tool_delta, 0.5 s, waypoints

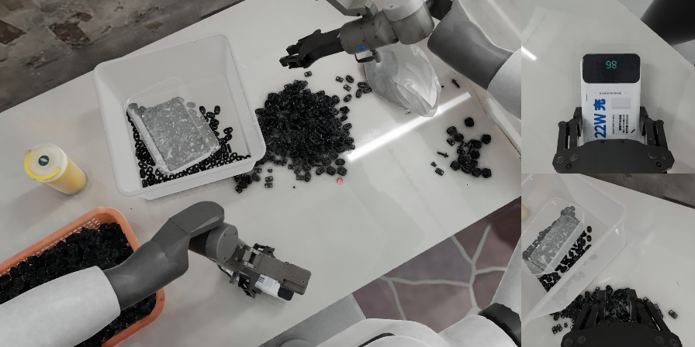R 57 827 490, -71 69 15, 43 26 86, 28. L 6 970 75, 34 93 -14, -40 0 -92, 64. Camera 1016, 0 96 28, 100 0 0

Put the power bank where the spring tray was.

R500500500500500500499 L516458512509500477459
